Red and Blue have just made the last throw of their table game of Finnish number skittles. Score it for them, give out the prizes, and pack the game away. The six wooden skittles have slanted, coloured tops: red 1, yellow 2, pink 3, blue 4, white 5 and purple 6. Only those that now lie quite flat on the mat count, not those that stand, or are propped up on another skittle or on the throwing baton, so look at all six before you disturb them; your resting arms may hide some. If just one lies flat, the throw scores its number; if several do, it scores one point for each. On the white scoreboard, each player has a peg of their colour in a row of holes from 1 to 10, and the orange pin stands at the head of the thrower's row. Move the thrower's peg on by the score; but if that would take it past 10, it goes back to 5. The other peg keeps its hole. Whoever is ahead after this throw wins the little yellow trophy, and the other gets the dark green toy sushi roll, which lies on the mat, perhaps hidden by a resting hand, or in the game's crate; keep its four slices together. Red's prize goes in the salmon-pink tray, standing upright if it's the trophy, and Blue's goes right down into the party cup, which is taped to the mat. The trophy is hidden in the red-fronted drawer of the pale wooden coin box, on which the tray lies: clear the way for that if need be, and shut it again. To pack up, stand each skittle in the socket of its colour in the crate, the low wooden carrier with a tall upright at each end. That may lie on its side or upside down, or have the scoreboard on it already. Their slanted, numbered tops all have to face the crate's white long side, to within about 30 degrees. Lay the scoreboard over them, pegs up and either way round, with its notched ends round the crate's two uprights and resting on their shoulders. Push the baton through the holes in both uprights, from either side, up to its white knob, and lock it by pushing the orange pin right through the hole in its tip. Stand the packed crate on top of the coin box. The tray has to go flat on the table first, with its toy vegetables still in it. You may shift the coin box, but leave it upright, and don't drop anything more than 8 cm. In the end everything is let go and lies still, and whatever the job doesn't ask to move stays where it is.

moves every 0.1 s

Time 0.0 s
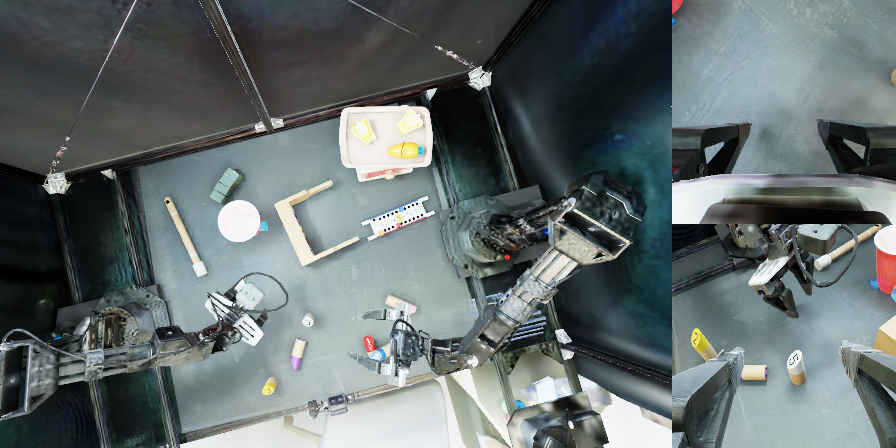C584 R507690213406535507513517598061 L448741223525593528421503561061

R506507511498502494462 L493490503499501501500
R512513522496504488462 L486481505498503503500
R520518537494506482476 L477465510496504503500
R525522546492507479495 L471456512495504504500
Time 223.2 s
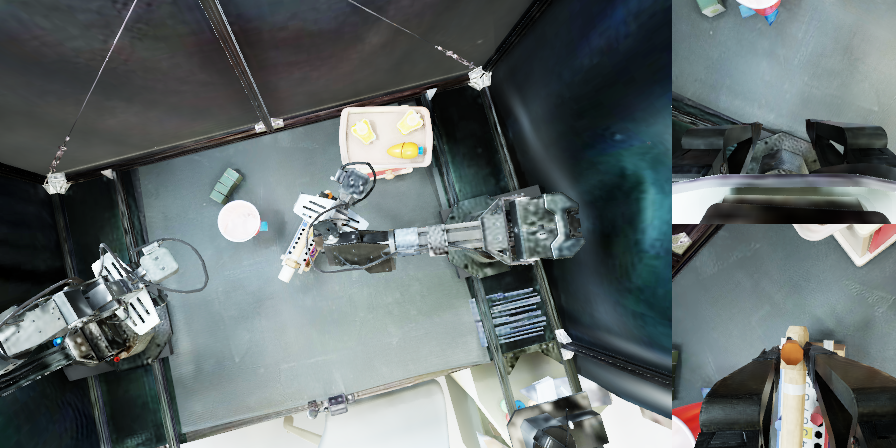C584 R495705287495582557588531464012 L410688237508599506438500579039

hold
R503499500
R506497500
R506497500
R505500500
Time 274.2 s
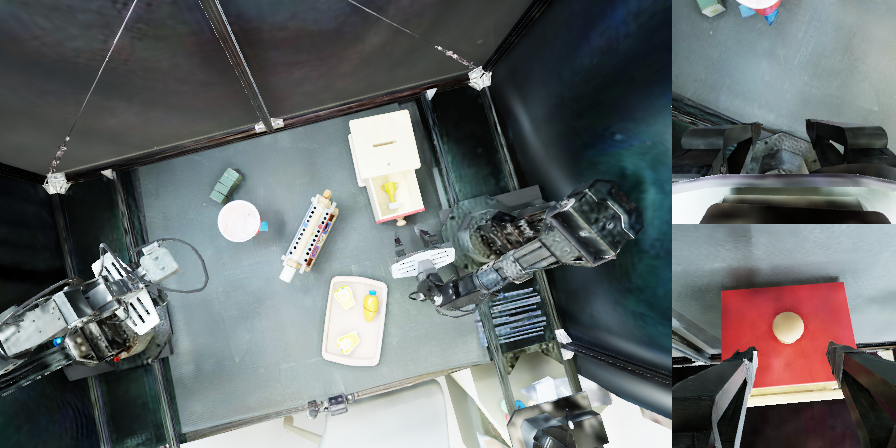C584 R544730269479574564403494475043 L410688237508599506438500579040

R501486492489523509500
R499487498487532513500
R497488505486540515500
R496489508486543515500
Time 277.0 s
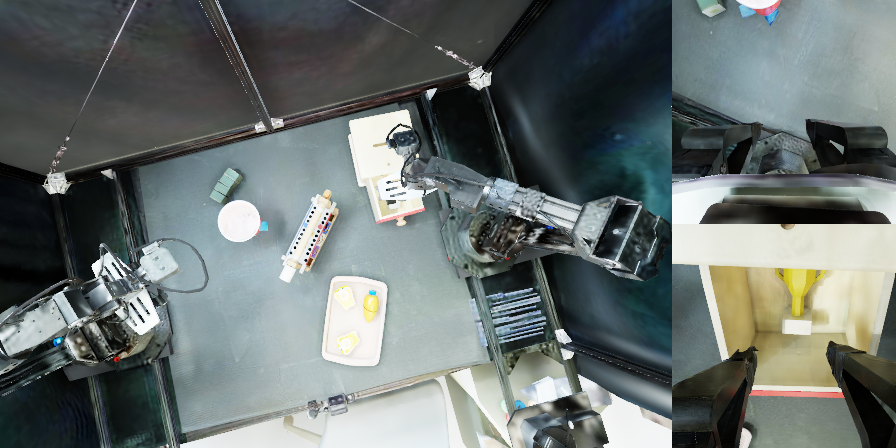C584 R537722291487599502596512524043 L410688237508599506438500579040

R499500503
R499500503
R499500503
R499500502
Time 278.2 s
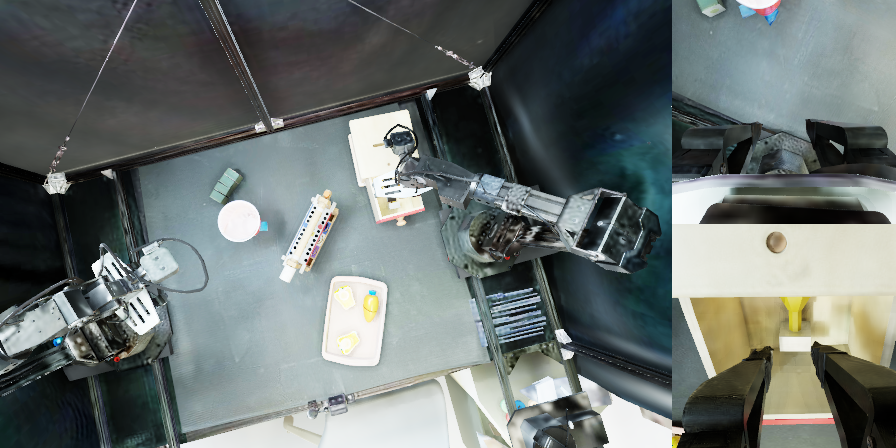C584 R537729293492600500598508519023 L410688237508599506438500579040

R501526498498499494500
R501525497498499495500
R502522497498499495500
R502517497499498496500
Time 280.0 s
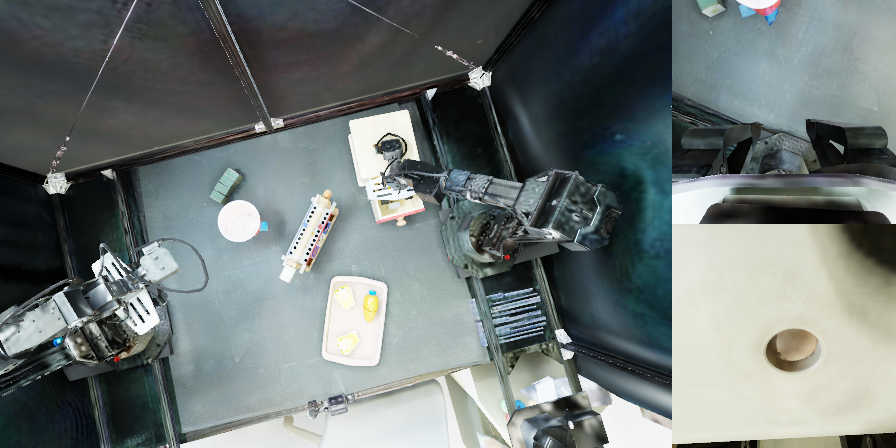C584 R537744292501600496598499519023 L410688237508599506438500579040

hold
hold
hold
hold
R499499500500500500477
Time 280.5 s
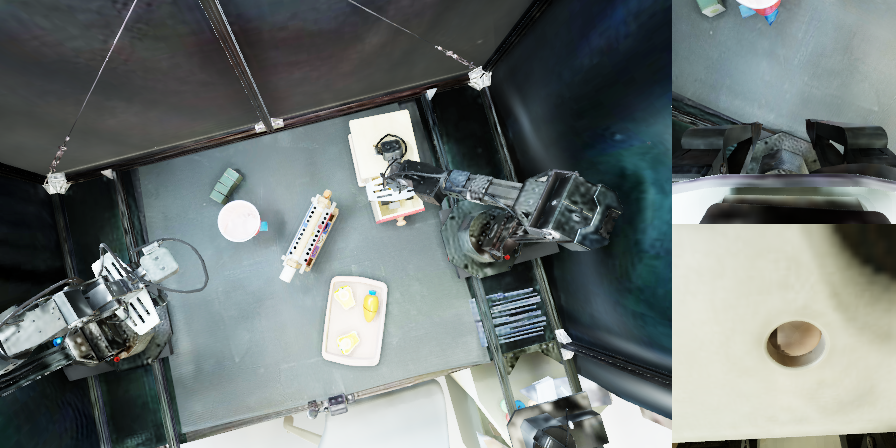C584 R537744292502600496598499519017 L410688237508599506438500579040

R499499501500500500477
R500499500500500500490
R499499501500500500490
R499499501500500500490
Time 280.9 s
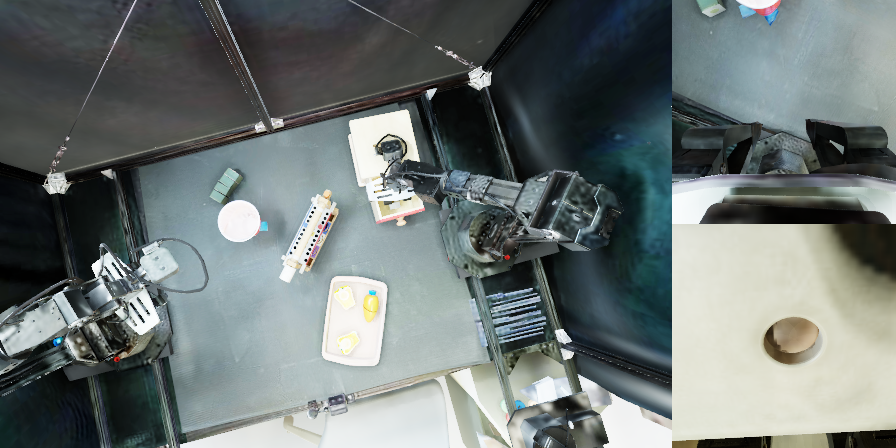C584 R537744292502600495598499520011 L410688237508599506438500579040

R499488501
R498476501
R497465502
R497461502
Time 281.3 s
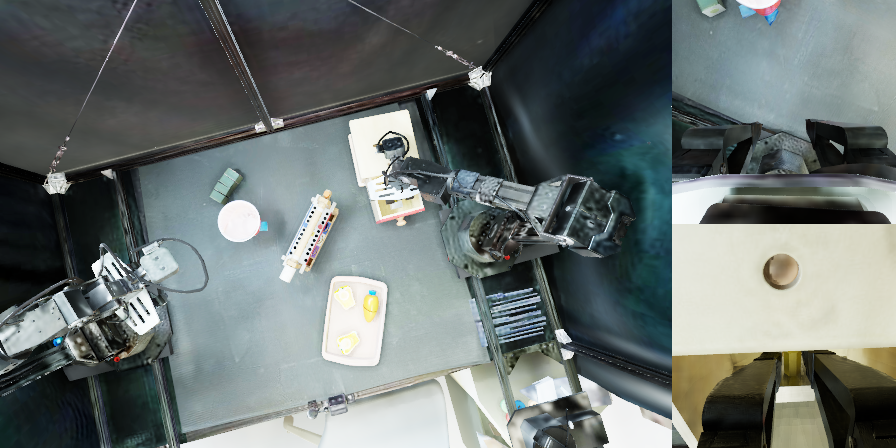C584 R538736291503600495598498520011 L410688237508599506438500579040

R497460503
R497459503
R497460502501501502490
R497461502502500503490
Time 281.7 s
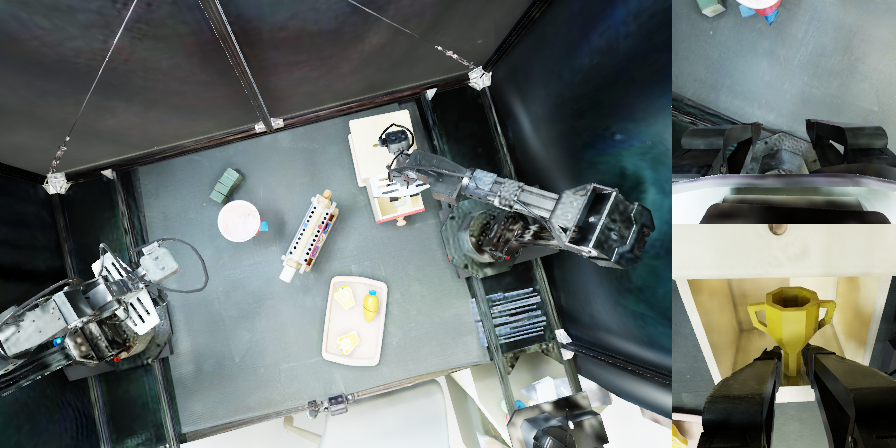C584 R538723291502600495598499521011 L410688237508599506438500579040

R494470488508494509490
R491479474514488515490
R487489452518482520490
R487496440519481521490
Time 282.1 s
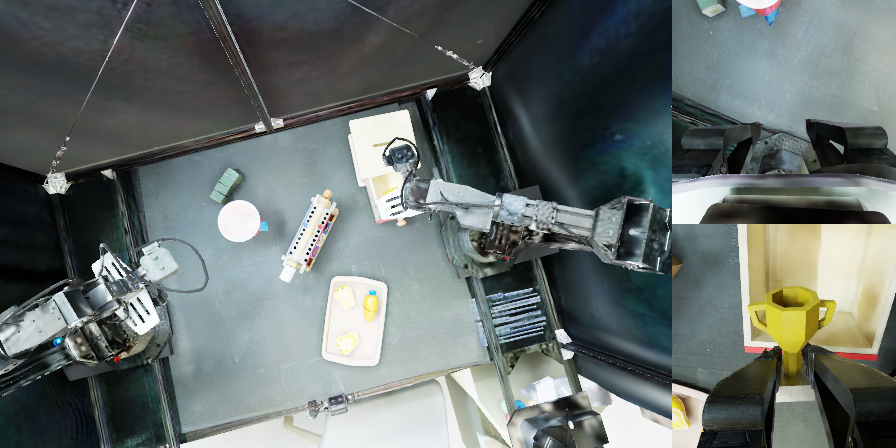C584 R535716281483598511593512535011 L410688237508599506438500579040

R487501433519480520490
R488504433518480519490
R487506433518480518490
R487507434519480518490
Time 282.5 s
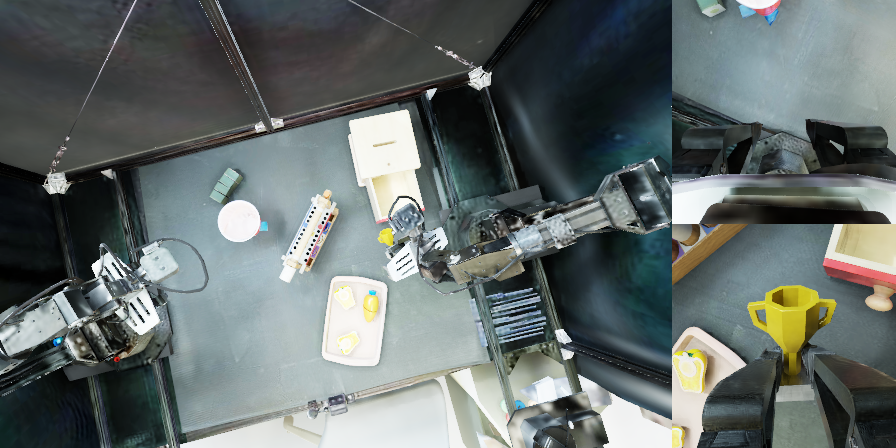C584 R532716260460589523581523553011 L410688237508599506438500579040

R487509433520480518490
R487509433521480518490
R487509433521481519490
R485508431520482520490
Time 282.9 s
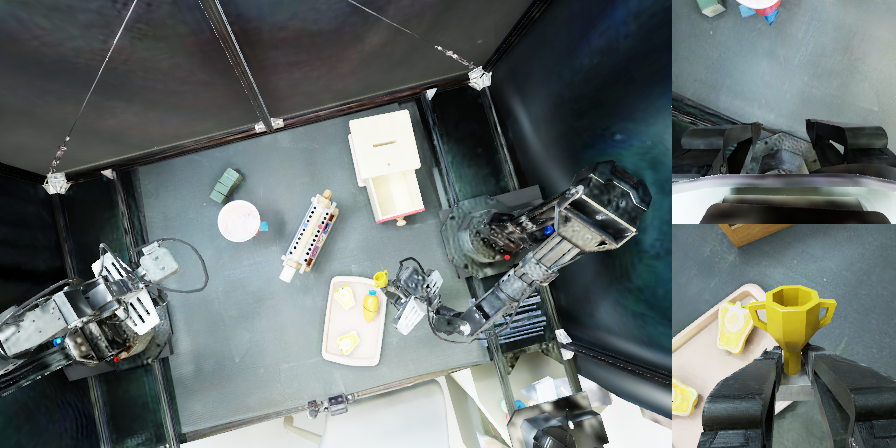C584 R528720233434569530559524577011 L410688237508599506438500579040

R484508430519482520490
R485509429519482521490
R486510430519481521490
R487512430519481522490
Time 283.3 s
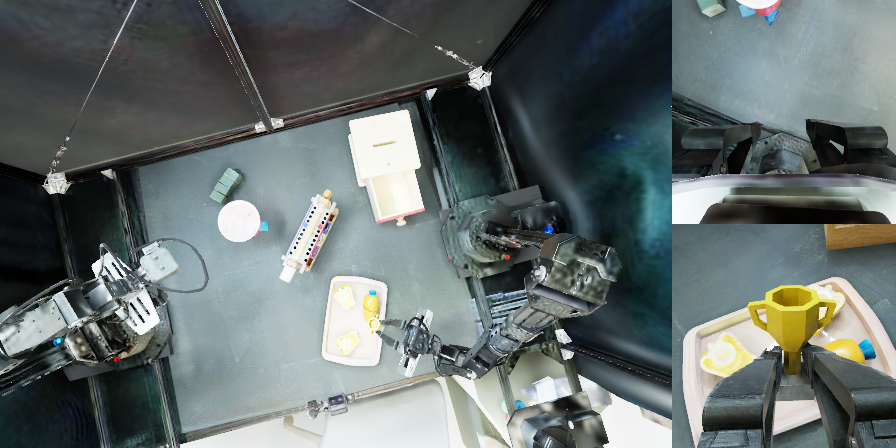C584 R524724213417548527539517591011 L410688237508599506438500579040

R488513440517482521490
R490514449516483520490
R493511467512487515490
R496508480508491512490
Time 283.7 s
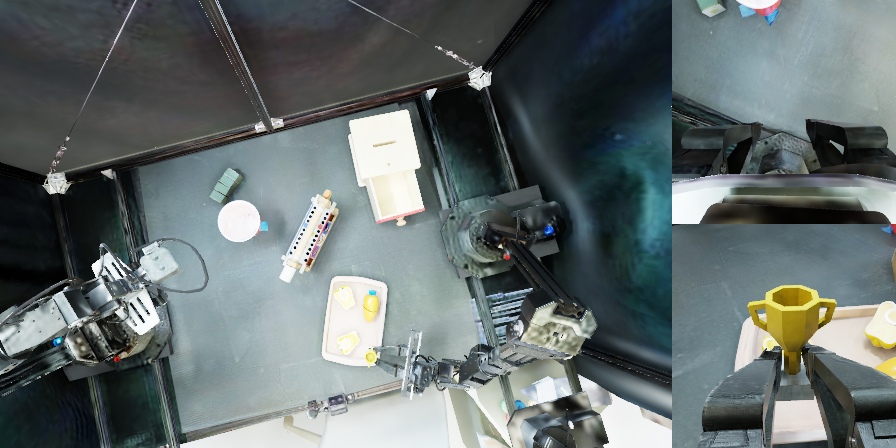C584 R520730195404523515516502599010 L410688237508599506438500579040

R498503490504495507490
R498500494501497504490
R499497496
R499497498
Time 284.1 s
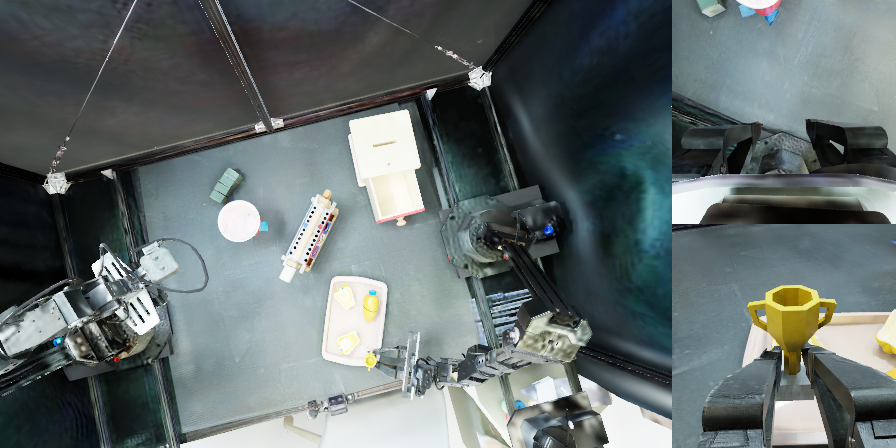C584 R520731193403520513513500599010 L410688237508599506438500579040

R499498499
R499498499
hold
R499498499
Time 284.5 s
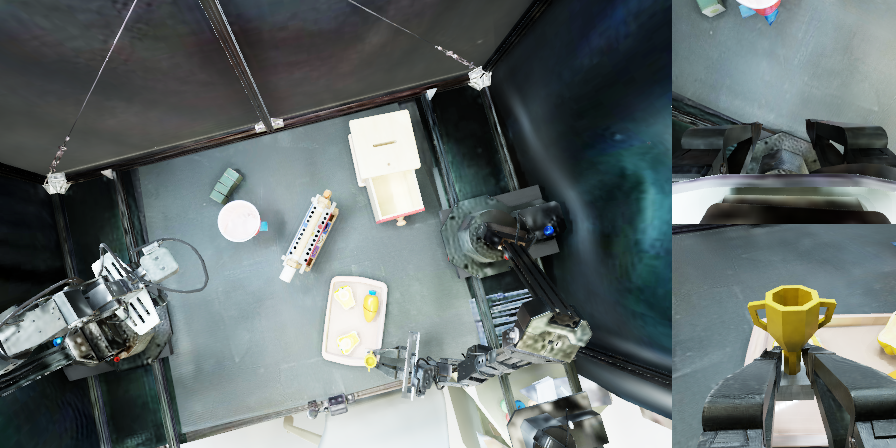C584 R520730193403519512513501599010 L410688237508599506438500579040

hold
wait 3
R499503501
R499506501
R499508502
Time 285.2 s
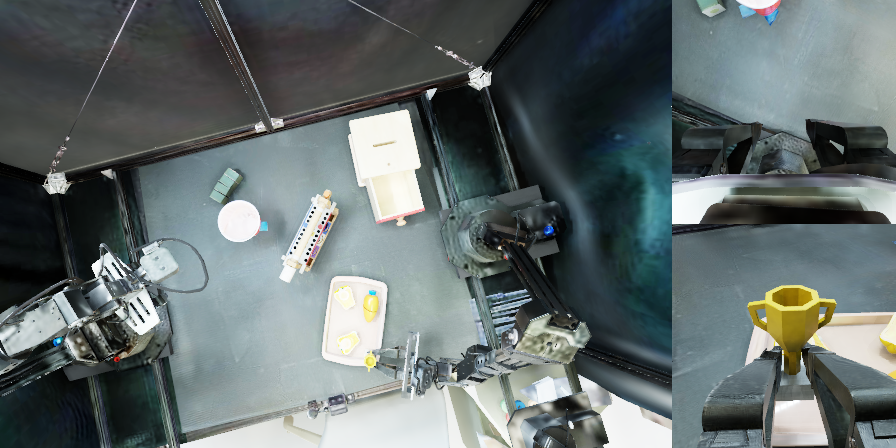C584 R520731193402518512512501599011 L410688237508599506438500579040

R498508502500500501490
R498508503
R498507503
R498507503
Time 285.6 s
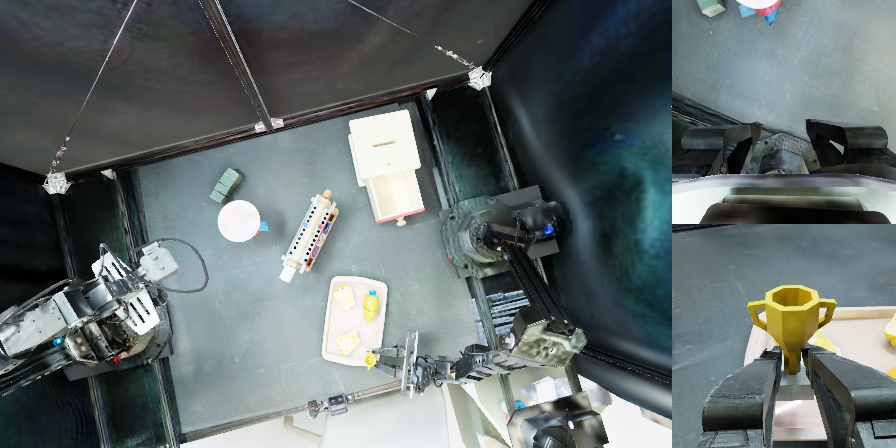C584 R520734193402518511511502599011 L410688237508599506438500579040

R498508504
R498508504499501500490
R498509504
R498508504
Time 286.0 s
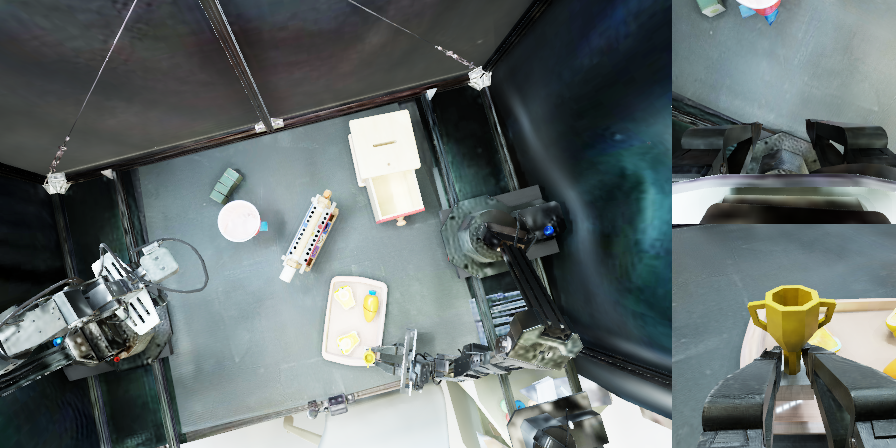C584 R520737193402518511512502599011 L410688237508599506438500579040

R497507503
R498507503
R498507502
R498508502
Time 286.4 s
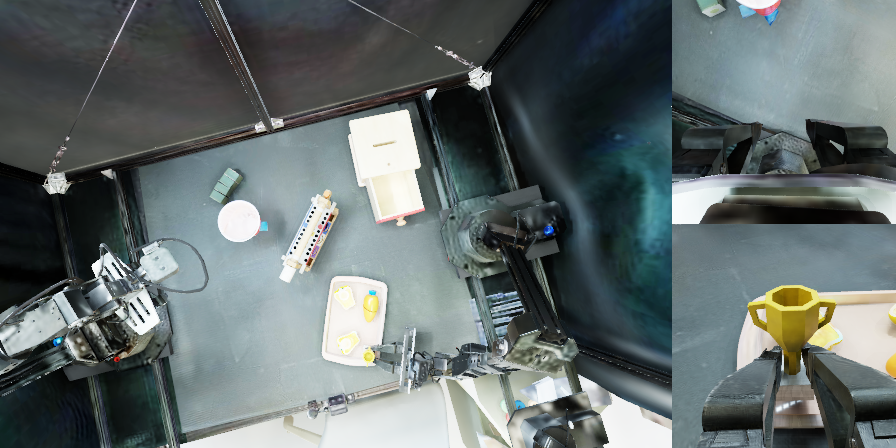C584 R520739193402518511512502599011 L410688237508599506438500579040

R498508503
R498509503
R498507503
R500500500500500500490
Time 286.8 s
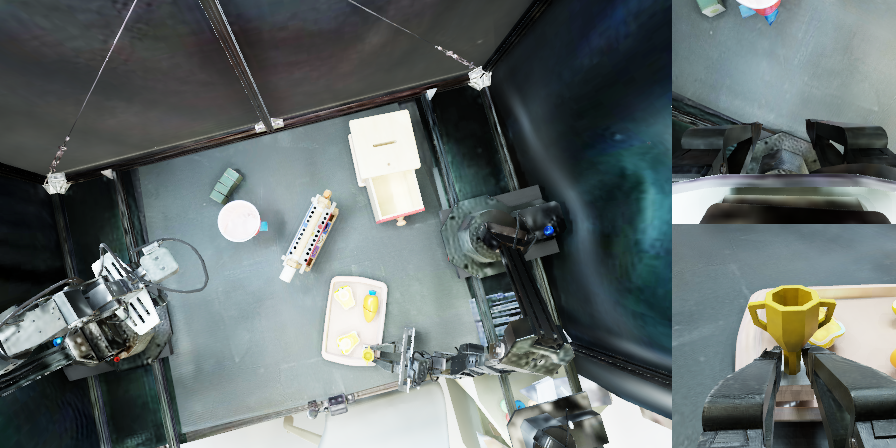C584 R519741193402517511512502599011 L410688237508599506438500579040

hold
hold
hold
R500500501500500500530
R500500501500500500530
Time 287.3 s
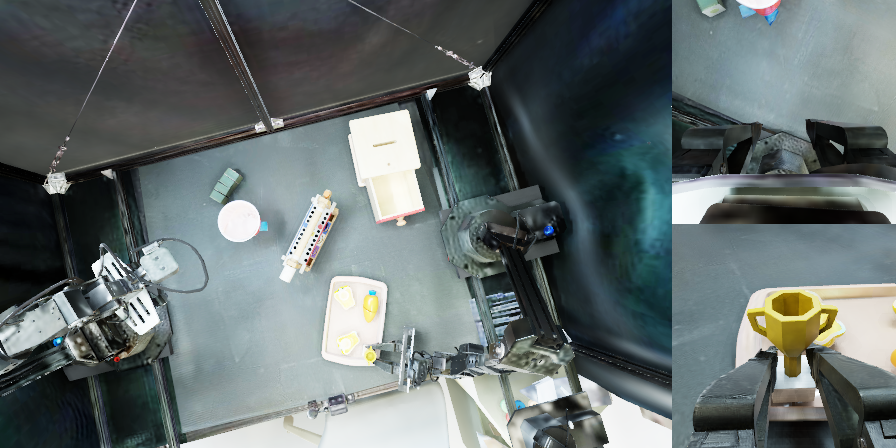C584 R519741193402517511512502599026 L410688237508599506438500579040

R500500501500500500523
R500500501500500500505
hold
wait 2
R509495500
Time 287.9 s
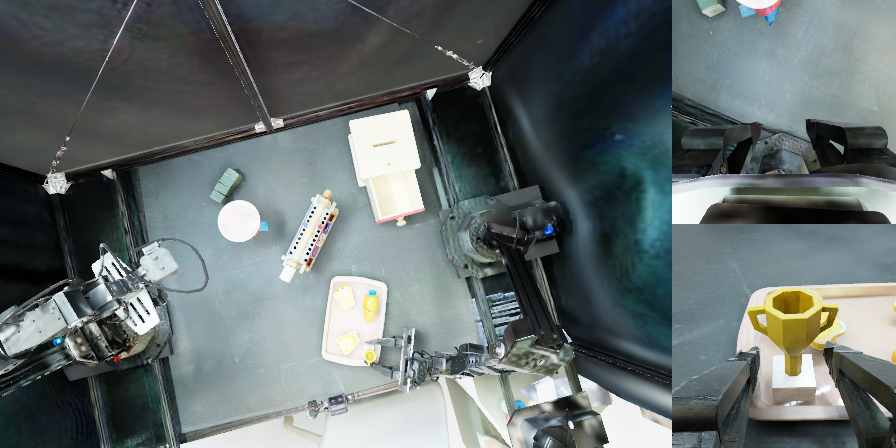C584 R520741193402517511512502599039 L410688237508599506438500579040

R518492499500500502500
R525488497500499503500
R528487495500498503500
R523483497
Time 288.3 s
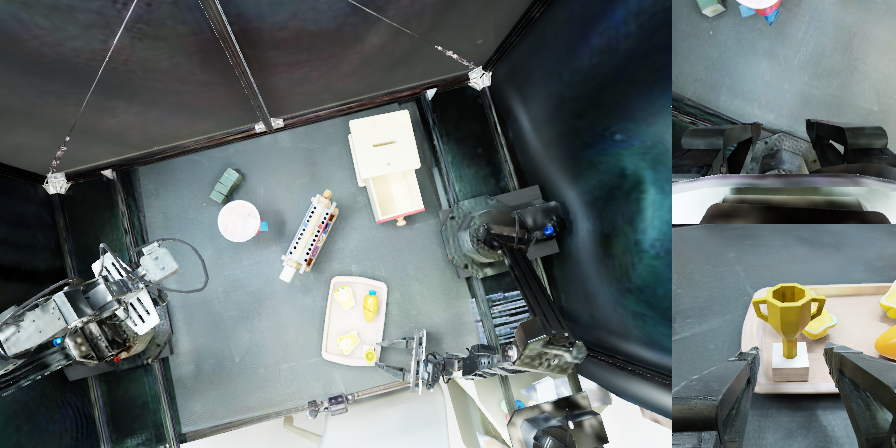C584 R527738192402515510510503599039 L410688237508599506438500579040

R519479498500499502500
R514476507498505499500
R512477514496511496500
R513483535493520491500
